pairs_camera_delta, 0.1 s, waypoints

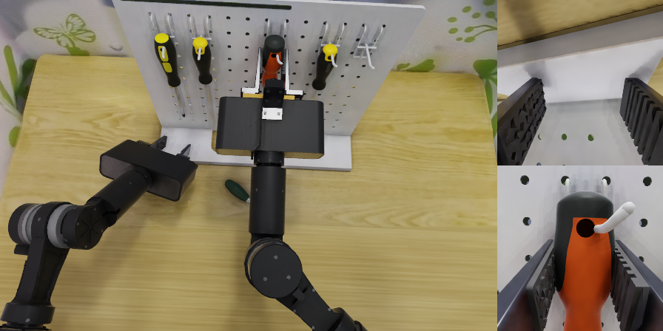R 35 -153 485, 4 -99 16, 100 5 1, 29. L -151 -37 680, 21 -41 89, -94 -32 8, 46. Camera 669, 2 -29 -96

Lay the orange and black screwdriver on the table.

R: position x=-1 y=+23 z=-15 rotation rx=-0.6 ry=+0.1 rz=+0.6 grip=-29 | L: position x=-1 y=+3 z=+4 rotation rx=-0.5 ry=-0.3 rz=+0.2 grip=-1
